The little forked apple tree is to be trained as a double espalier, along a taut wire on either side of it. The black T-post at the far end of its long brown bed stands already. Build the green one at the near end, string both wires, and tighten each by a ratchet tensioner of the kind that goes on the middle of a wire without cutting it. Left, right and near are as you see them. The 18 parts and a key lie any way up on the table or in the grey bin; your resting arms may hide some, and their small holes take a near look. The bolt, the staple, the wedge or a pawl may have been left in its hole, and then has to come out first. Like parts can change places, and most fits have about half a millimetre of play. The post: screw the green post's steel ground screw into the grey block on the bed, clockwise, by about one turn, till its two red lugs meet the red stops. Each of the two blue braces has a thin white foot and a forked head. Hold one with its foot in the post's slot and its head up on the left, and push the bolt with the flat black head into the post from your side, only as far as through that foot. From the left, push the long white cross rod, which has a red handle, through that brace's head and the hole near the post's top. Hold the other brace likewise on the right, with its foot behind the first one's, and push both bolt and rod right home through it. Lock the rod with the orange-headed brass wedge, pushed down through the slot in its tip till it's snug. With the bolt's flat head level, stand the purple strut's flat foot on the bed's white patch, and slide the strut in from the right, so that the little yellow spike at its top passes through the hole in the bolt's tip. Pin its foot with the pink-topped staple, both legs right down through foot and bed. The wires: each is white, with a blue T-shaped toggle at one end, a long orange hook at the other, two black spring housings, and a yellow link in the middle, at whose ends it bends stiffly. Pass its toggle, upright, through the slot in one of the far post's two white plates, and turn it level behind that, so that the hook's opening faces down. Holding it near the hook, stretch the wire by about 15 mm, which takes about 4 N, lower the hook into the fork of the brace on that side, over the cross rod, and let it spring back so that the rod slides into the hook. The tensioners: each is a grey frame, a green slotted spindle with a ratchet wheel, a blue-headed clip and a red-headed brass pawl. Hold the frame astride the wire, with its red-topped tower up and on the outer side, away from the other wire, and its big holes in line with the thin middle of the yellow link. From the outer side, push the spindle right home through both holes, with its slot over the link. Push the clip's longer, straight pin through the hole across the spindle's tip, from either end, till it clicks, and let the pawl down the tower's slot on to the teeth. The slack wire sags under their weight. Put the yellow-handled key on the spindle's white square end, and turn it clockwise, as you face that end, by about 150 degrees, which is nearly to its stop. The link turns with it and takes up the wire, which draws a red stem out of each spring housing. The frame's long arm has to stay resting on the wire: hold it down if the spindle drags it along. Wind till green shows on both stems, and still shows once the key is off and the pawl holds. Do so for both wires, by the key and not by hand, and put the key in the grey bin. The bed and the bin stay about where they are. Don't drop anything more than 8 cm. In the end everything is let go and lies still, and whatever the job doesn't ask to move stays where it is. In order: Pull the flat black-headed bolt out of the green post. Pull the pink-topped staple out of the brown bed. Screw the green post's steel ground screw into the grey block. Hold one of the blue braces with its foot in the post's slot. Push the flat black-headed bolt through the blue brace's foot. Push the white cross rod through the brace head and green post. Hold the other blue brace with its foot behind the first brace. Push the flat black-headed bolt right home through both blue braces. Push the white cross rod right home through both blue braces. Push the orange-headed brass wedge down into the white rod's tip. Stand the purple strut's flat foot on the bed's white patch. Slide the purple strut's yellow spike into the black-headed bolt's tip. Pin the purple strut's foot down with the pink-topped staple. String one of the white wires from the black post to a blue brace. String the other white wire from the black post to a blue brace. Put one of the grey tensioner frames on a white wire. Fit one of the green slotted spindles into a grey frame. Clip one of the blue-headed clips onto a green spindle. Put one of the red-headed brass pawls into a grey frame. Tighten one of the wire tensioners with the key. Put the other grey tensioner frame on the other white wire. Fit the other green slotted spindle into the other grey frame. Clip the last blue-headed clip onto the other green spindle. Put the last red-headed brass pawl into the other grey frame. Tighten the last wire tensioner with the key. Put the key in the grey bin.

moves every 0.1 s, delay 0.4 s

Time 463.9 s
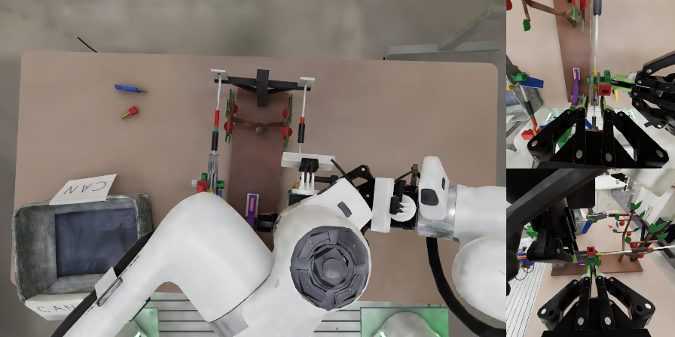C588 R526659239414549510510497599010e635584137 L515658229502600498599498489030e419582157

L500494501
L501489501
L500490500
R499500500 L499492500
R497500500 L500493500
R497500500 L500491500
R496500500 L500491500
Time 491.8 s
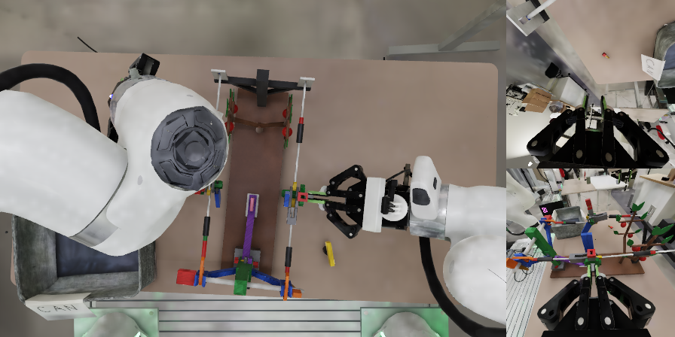C588 R523659239414549510510497599010e634583139 L441638289451582530460510409031e411582165

L489526511498487497500
L491527509498488498500
L494529508498488498500
L498531503498487497500
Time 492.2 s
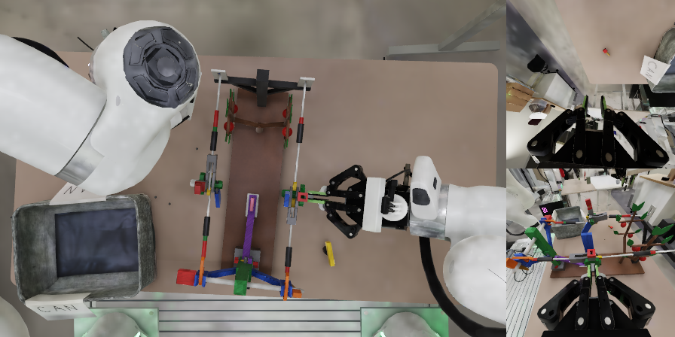C588 R523659239414549510510497599010e634583139 L433644295448583519479509403031e413588175

L500531502498488497500
L500532503498488498500
L501532501498487498500
L502531501498488497500
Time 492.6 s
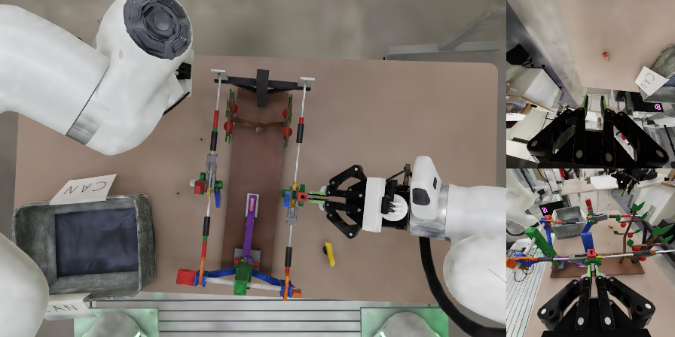C588 R523659239414549510510497599010e634583139 L430657297448585507498507400031e415594184

L501532501498488497500
L501532500498487497500
L502531500498488498500
L502533501499488498500
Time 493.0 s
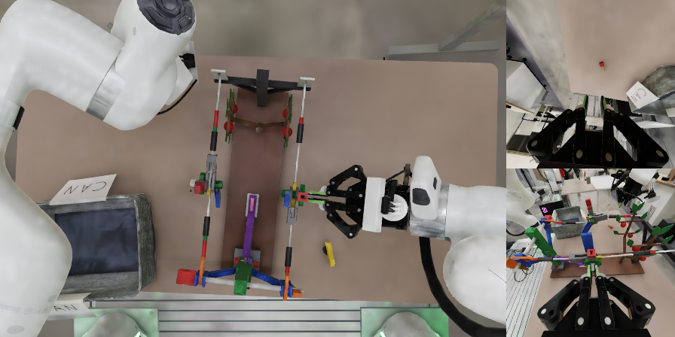C588 R523659239414549510510497599010e634583139 L429671298449586496516505401031e417600191

L500529500499488497500
L500528500498489497500
L500517502499494498500
L501512501499496499500
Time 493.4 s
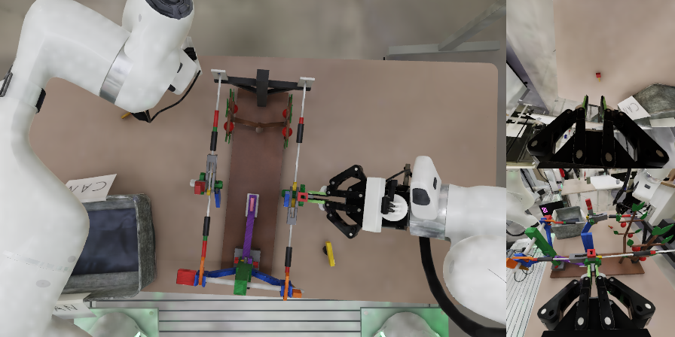C588 R523659239414549510510497599010e634583139 L429683297453587485535502406031e418607197

L500511499500496499500
L498515499499496498500
L499514500500497498500
L500510500500497499500
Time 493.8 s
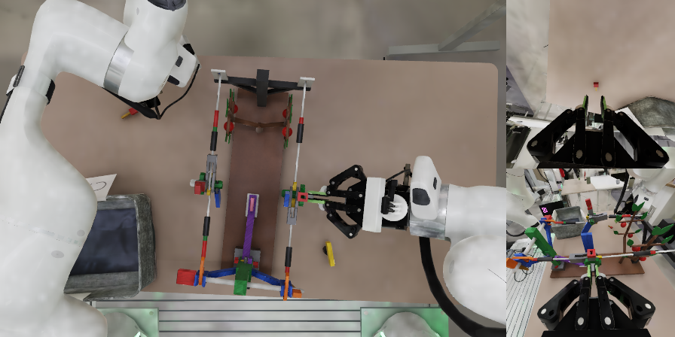C588 R523659239414549510510497599010e634583139 L429691297457588479545500411031e418612201

L501505500
L500506500
L498507500
L497509499
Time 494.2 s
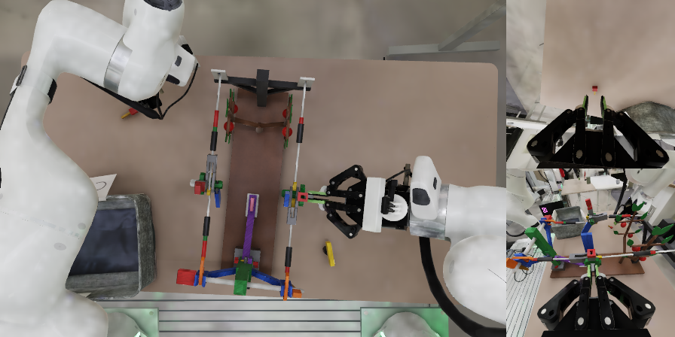C588 R523659239414549510510497599010e634583139 L428696296459588476549499413031e418613202

L497509499
L499504499
hold
hold
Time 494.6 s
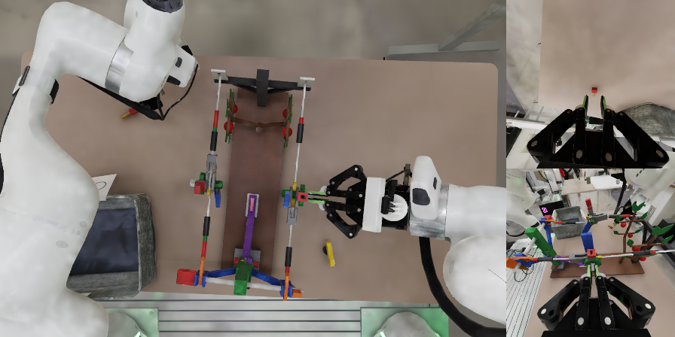C588 R523659239414549510510497599010e634583139 L427699296459588476550499413031e418613202

L501502501
L501502501
hold
hold
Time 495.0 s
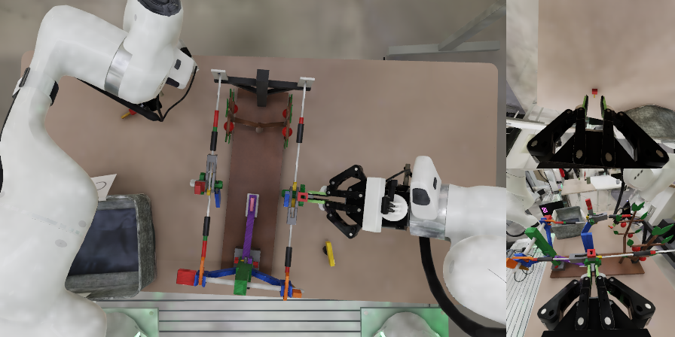C588 R523659239414549510510497599010e634583139 L427699296459588476550499413031e417613202

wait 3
L497507498
L493515496
L490521494499500500500
L489520493
L493513495
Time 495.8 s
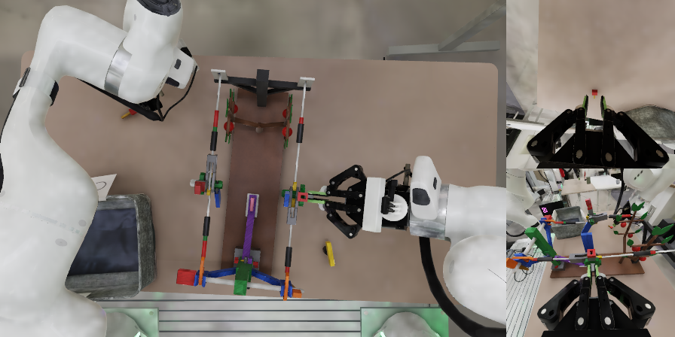C588 R523659239414549510510497599010e634583139 L427700296459588476550499413031e417613202

L496508496
L499502498500500500469
L499500499500500500469
L499500499500500500472
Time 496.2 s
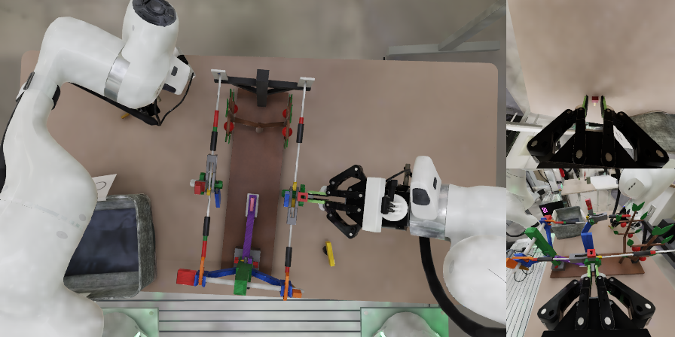C588 R523659239414549510510497599010e634583139 L423709294460588474550498413031e416613202

L500500499500500500481
L500500499500500500485
L500500499500500500485
L500500499500500500485
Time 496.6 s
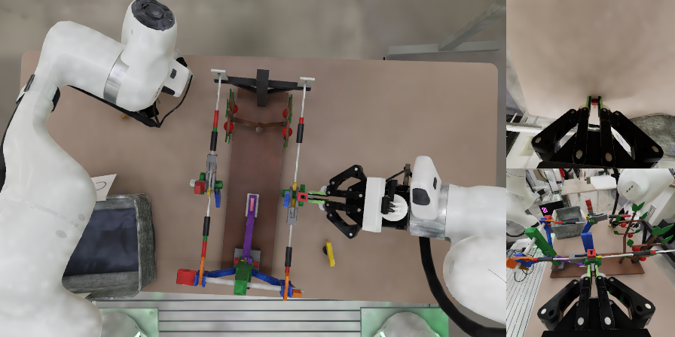C588 R523659239414549510510497599010e634583139 L423709294460588475550498413015e416613202

hold
hold
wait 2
L500495500
L500490500
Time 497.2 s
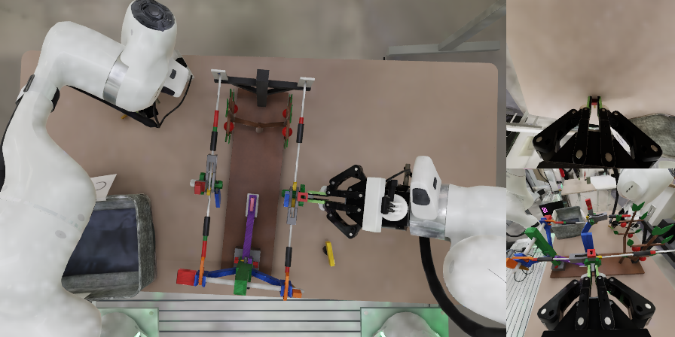C588 R523659239414549510510497599010e634583139 L423709293460588475550498413015e416612202

L500483500
L500480500
L500479500
L500480500
L500488500
L500496500
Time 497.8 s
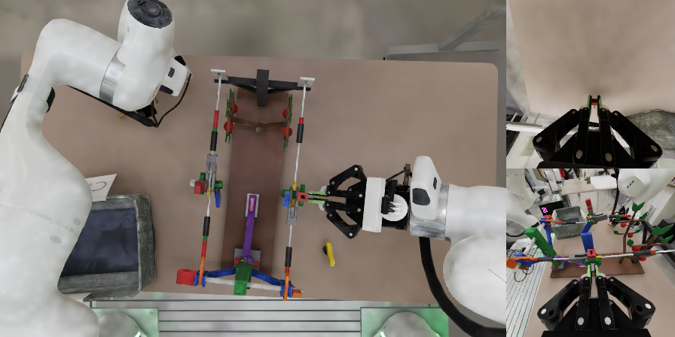C588 R523659239414549510510497599010e634583139 L423704294460588475550498413015e415611201

hold
hold
hold
hold
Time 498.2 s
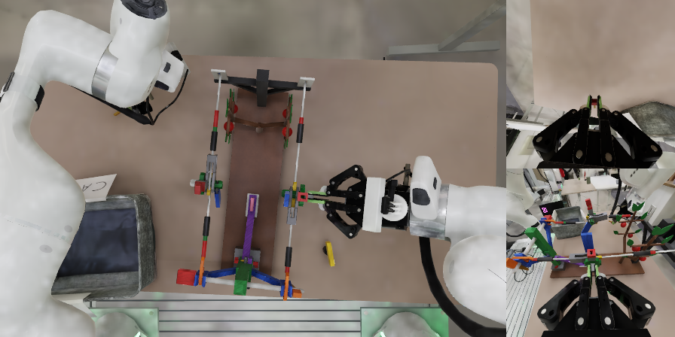C588 R523659239414549510510497599010e634583139 L423699293460588475550498413015e415609200

L508489496501502496490
L516480492502503491490
L525467486504504486490
L526464484504505484490
L529464483504505483490
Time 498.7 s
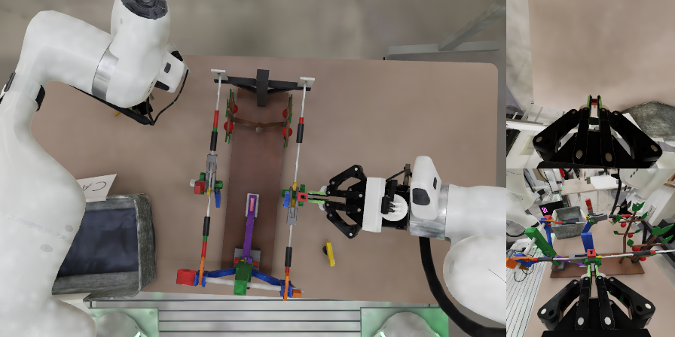C588 R523659239414549510510497599010e634583139 L424698293461589475549497413015e414607198

L530464482504505482490
L531463482504506482490
L530463482504506482490
L531463483504505482490
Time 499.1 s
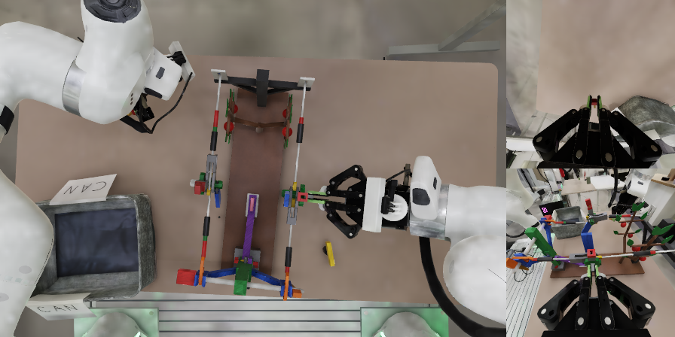C588 R523659239414549510510497599010e634583139 L437681287484597483540490409015e410594186

L531463483504505482490
L530462483504506482490
L531462482504506482490
L533464482504505482490
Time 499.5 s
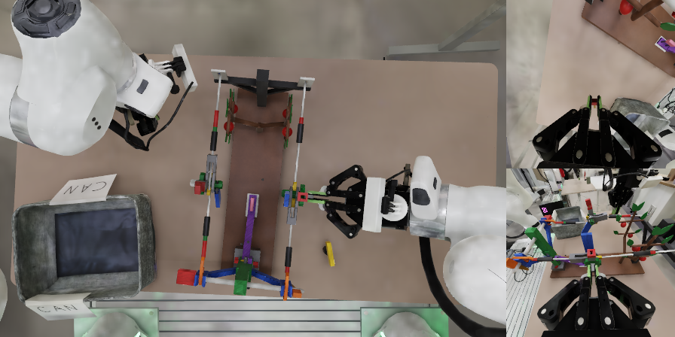C588 R523659239414549510510497599010e634583139 L449666280506599488531486406015e406586176

L534466481504505483490
L532475482504505485490
L528482484503504487490
L526486486503504488490
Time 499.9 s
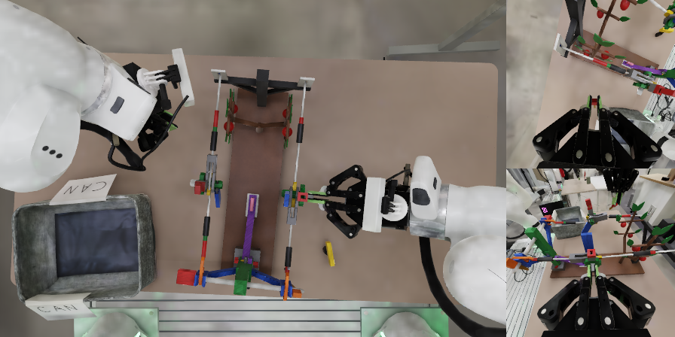C588 R523659239414549510510497599010e634583139 L462649273531595491518485403015e403581165

L528486485503504489490
L530488483503503489490
L530490483503503488490
L530493483503504488490
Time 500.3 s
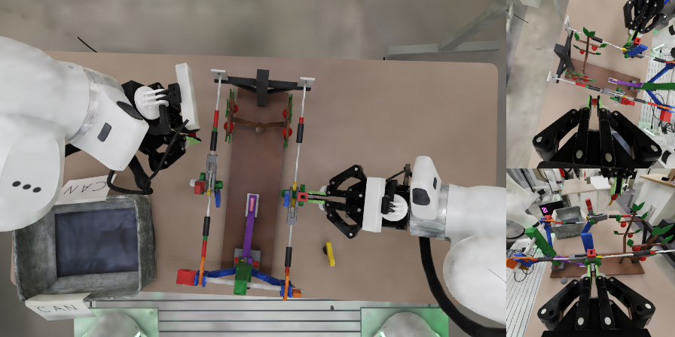C588 R523659239414549510510497599010e634583139 L476639265551585492507486401015e402578157

L530495483503504488490
L531496483503503488490
L531496483503503488490
L530496483503504488490
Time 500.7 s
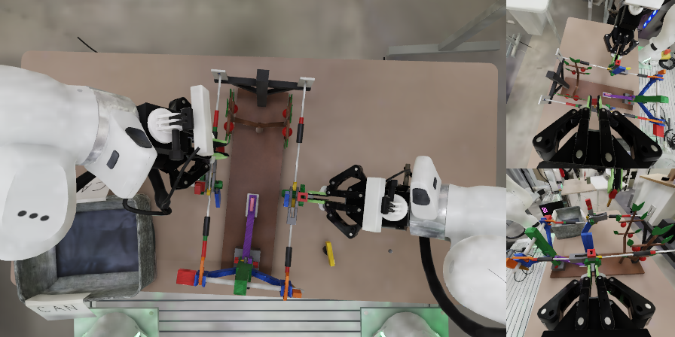C588 R523659239414549510510497599010e634583139 L487635259563577492501489401015e402577152

L531496483503504488490
L531498483503503488490
L528498484503503489490
L523499487502502491490
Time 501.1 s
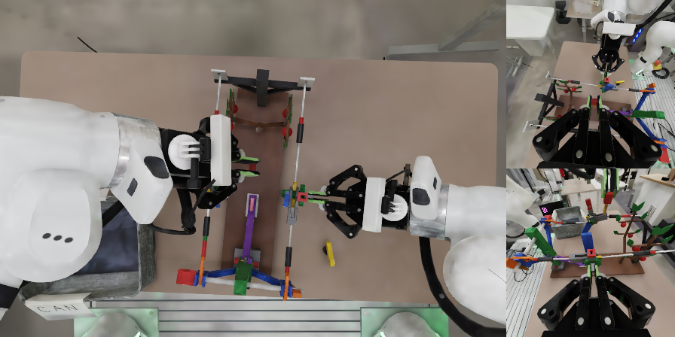C588 R523659239414549510510497599010e634583139 L501633251575565490493493401015e402577149

L514500492501501494490
L512502494501501496490
L512504494501501497490
L512505494501501497490
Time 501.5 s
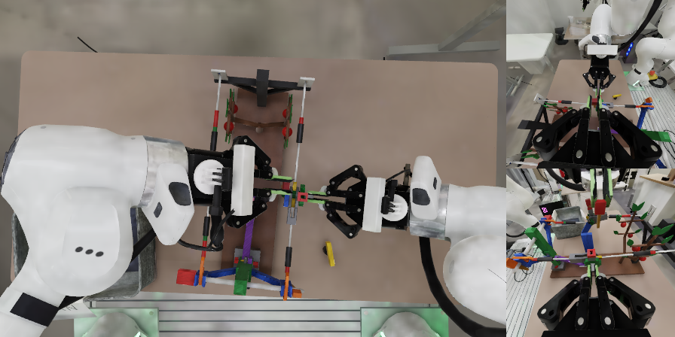C588 R523659239414549510510497599010e634583139 L513632244585552488488497401015e403577147

L509505495501501497490
L506503496
L503502499
L502504500
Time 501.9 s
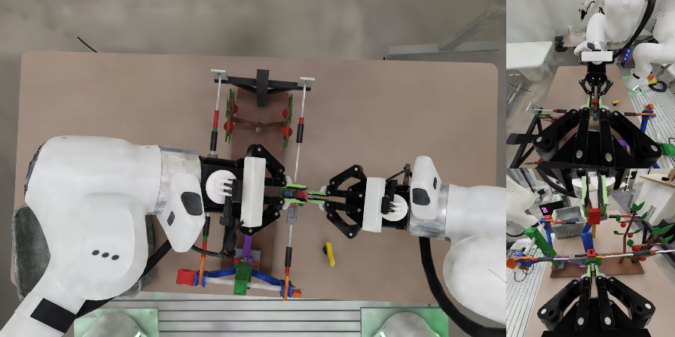C588 R523659239414549510510497599010e634583139 L517633242587548487486499401015e403577147

L501507500
L501509500
L502507499
L501503499
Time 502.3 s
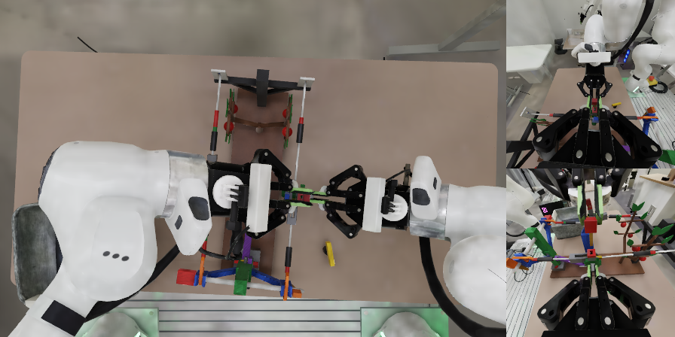C588 R523659239414549510510497599010e634583139 L518633241587547487486499401015e404577148

L501501500
hold
hold
L500504499
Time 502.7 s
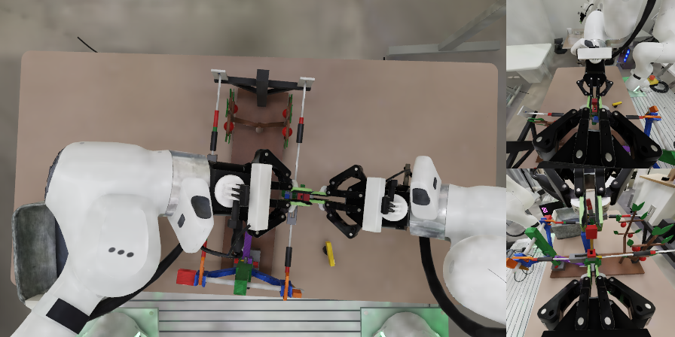C588 R523659239414549510510497599010e634583139 L519636241587547487486499401015e404577148

L500507499501500499490
L500507499
L500505499
L500504500
L500505500
L501506500
L501505500
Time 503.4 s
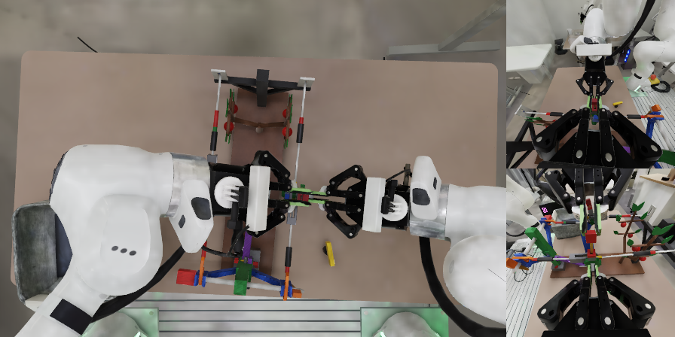C588 R523659239414549510510497599010e634583139 L518638241588546487486500401015e404577148

L501504500
hold
hold
hold
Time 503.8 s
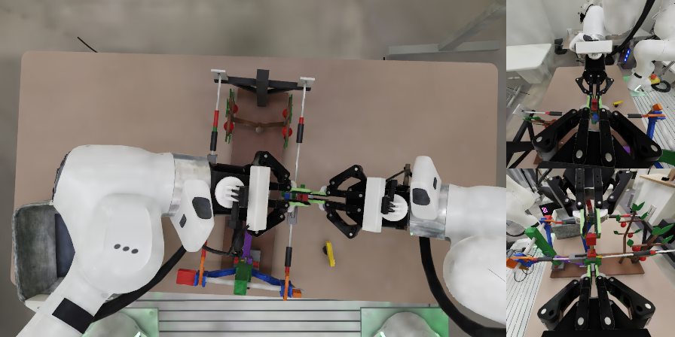C588 R523660239414549510510497599010e634583139 L518640241588546487485500401015e404577149

L500503500
L500505500
L500506500
L501505500
L501504500
L501504501
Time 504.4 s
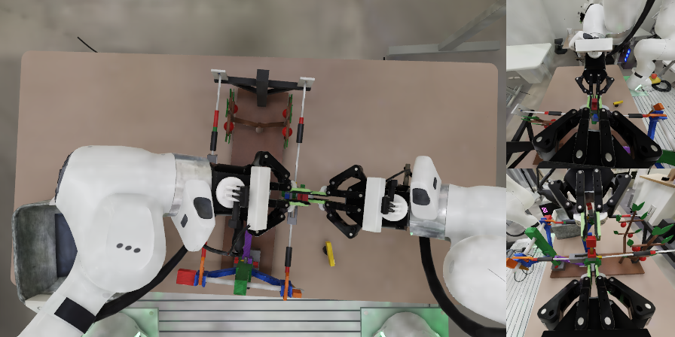C588 R523660239414549510510497599010e634583139 L518641241588546487486500401015e405577149

L500503501
hold
hold
hold
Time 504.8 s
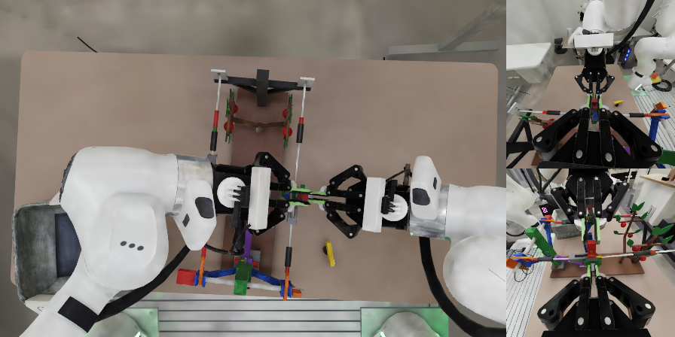C588 R523660239414549510510497599010e634583139 L519643240588546487486500401015e405577150

L500501500500500500514
L500501500500500500513
L500500501500500500513
L500499500500500500506
hold
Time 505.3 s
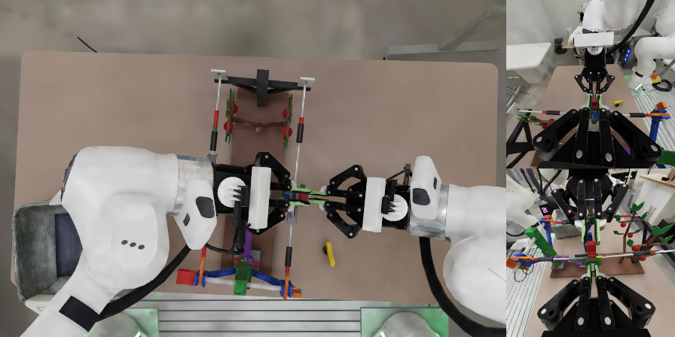C588 R523660239414549510510497599010e634583139 L519643240588546487485500401015e405577150

hold
hold
hold
hold
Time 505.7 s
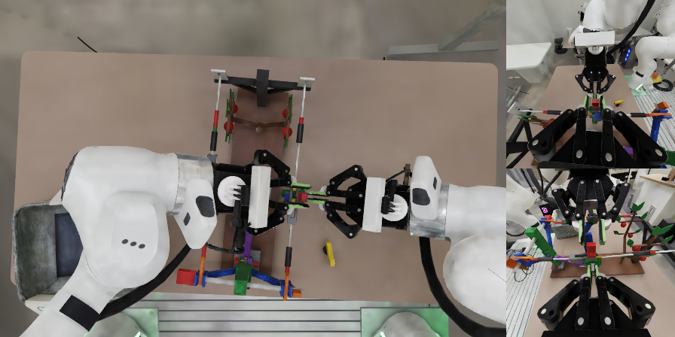C588 R523660239414549510510497599010e634583139 L519643241588546487486500401028e405577150

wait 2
L496496500
L493491500
L488486501
L487485501
L489488500
L492491499501501500500
L496497496506505504500
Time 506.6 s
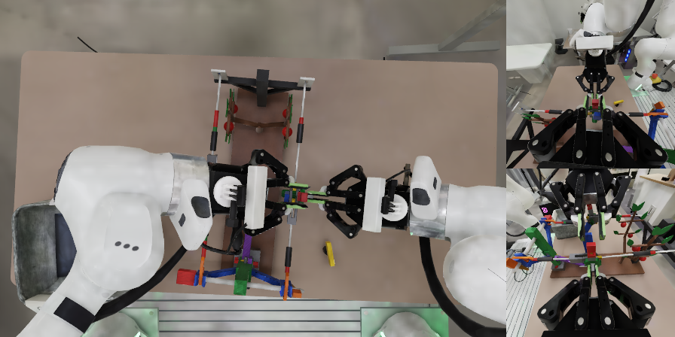C588 R523660239414549510510497599010e634583139 L516639241588546488486500401028e404577148

L497501494510509508500
L499502493511510511500
L500502494512510510500
L499504494512510510500
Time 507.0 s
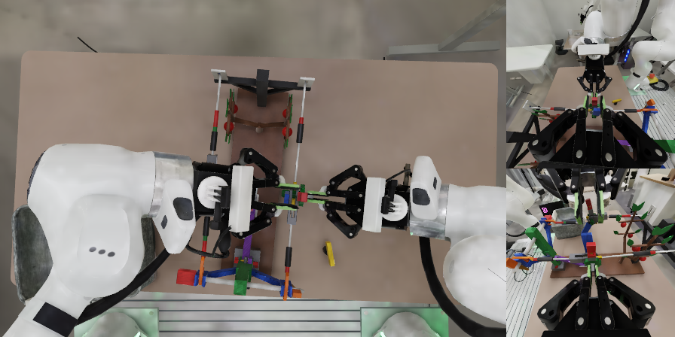C588 R523659239414549510510497599010e634583139 L513636241587548487483504402028e403576146

L500503495512510510500
L500503495513511510500
L501503494512511510500
L500504494512510510500
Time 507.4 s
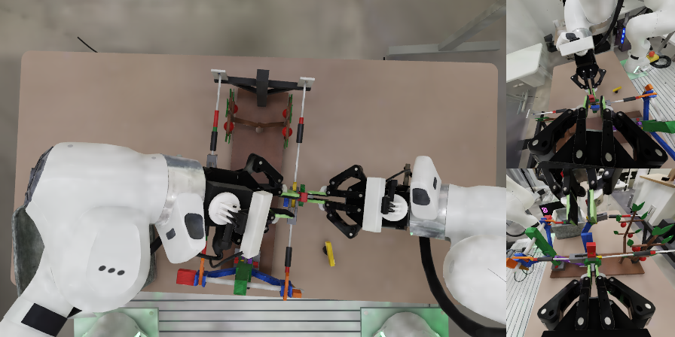C588 R523659239414549510510497599010e634583139 L512637237577562484467518407028e403576145

L500503495513510510500
L500503495513510510500
L500504495512510510500
L500503496512510510500
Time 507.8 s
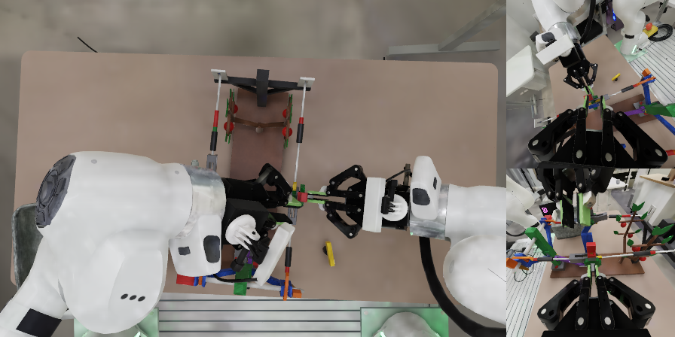C588 R523659239414549510510497599010e634583139 L512639235565575486449528419028e404576144

L501503496513510510500
L501503495513509510500
L501504495513509510500
L500504496512510509500
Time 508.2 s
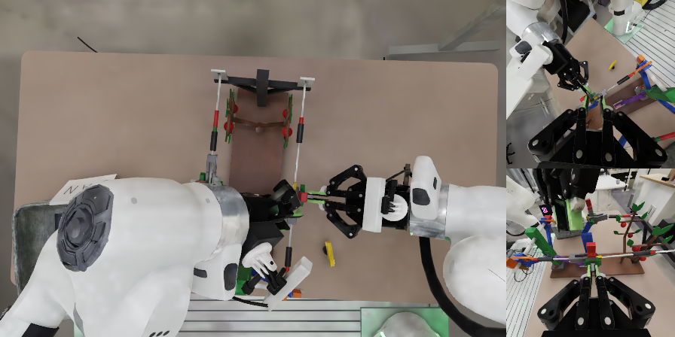C588 R523659239414549510510497599010e634583139 L512640232552585492433534434028e404576142

L500504496512510509500
L500503496513510510500
L500503495514510510500
L501503494513510510500
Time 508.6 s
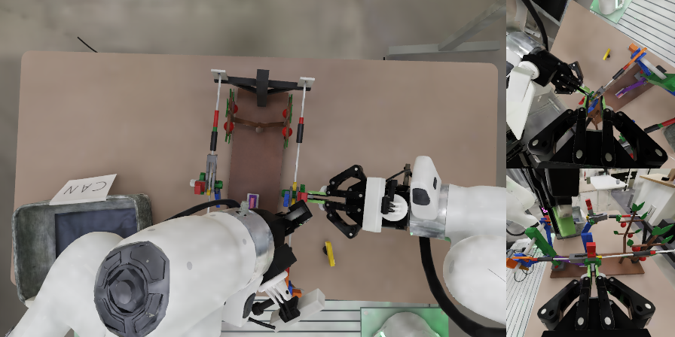C588 R523659239414549510510497599010e634583139 L512641229539592502420535452028e404576140

L500505496512510509500
L500504497512510509500
L500504496513510509500
L500504495513510510500
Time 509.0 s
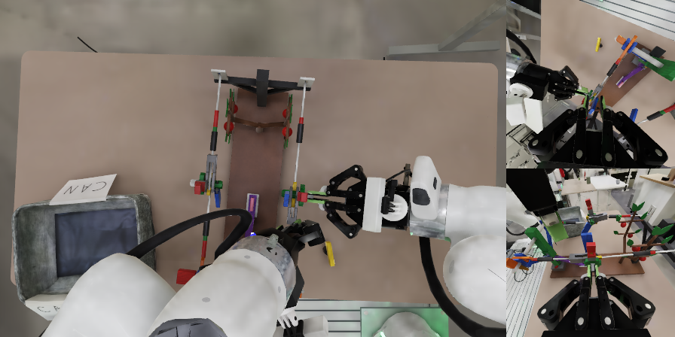C588 R523659239414549510510497599010e634583139 L512643227526595517408529474028e404576137

L502504495513510510500
L502504497513510510500
L501505498513510509500
L501508498511508507500
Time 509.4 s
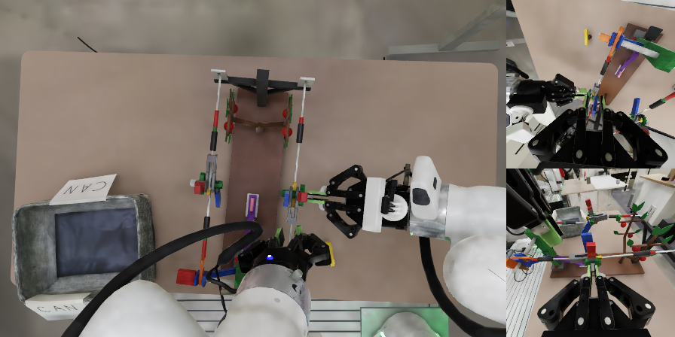C588 R523659239414549510510497599010e634583139 L512644225517594530403521491028e404576134

L501508500508506505500
L501508501506505504500
L502506503503503502500
L502506504
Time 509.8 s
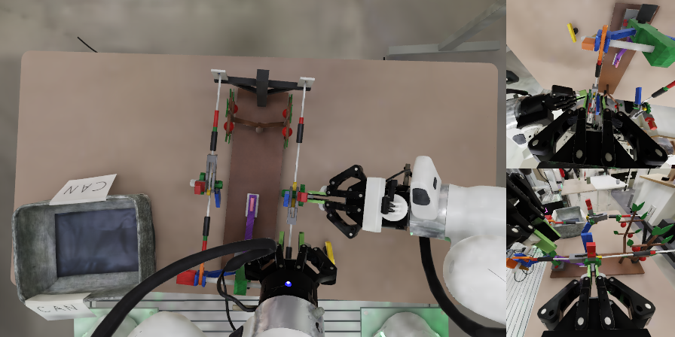C588 R523659239414549510510497599010e634583139 L513646223511589544401508508028e404576131

L502506505
L502506504
L502504502
L502501501
